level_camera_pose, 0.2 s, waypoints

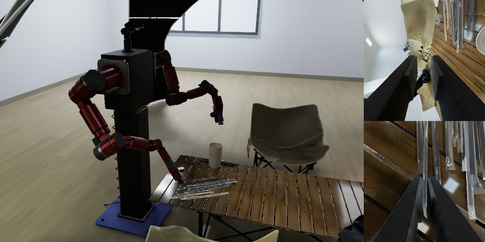R -10 958 1618, 44 89 13, 28 0 -96, 5. L 233 662 1811, 8 40 -91, 5 91 41, 18. Camera 976, 0 34 94, 100 0 0
R498740655544589513528500404005 L558665703508540409505591541018

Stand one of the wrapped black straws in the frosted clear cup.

R498736655543589513528500404002
